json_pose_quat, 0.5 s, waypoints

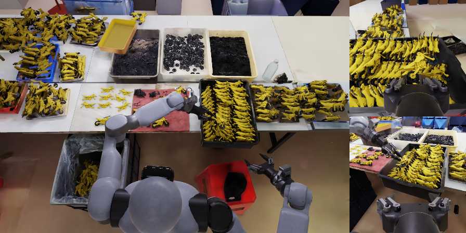R 300 -451 206, 74 32 -59, 39 -92 -1, 90. L 570 -268 130, 0 -81 -58, -100 -1 1, 33. Camera -85 -47 1274, 49 1 -87, 5 -100 1
{"right": {"position": [0.300, -0.451, 0.206], "rotation": [0.094, -0.875, -0.174, -0.441], "gripper": 0.090}, "left": {"position": [0.570, -0.268, 0.130], "rotation": [0.325, 0.633, -0.625, 0.322], "gripper": 0.033}}

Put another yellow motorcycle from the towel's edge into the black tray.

{"left": {"position": [0.572, -0.271, 0.132], "rotation": [0.326, 0.633, -0.622, 0.327], "gripper": 0.018}}
